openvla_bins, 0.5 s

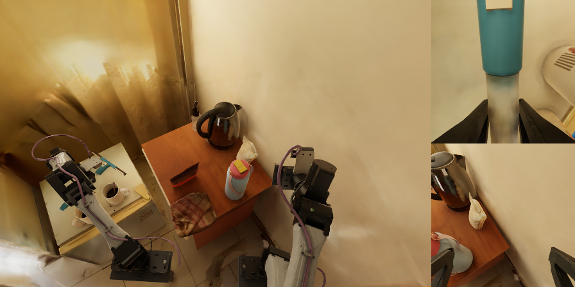R 245 76 777, 0 -38 92, 100 4 2, 90. L -610 176 1169, 10 43 90, 84 45 -31, 27. Camera 1000, 2 -54 -84

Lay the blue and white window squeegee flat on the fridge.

128 128 128 128 128 128 255 120 154 159 128 124 121 0
